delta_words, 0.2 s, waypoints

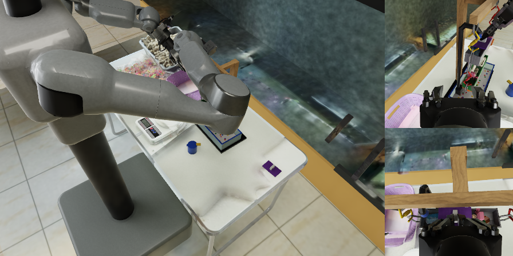R 103 780 876, 38 86 34, 57 8 -82, 10. L -6 805 1025, 68 64 -36, -46 -1 -89, 64. Camera 1059, 0 77 63, 100 0 0

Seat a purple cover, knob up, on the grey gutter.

R right 0 tipaway 0 open 9 L right 0 tipaway 0 close 1
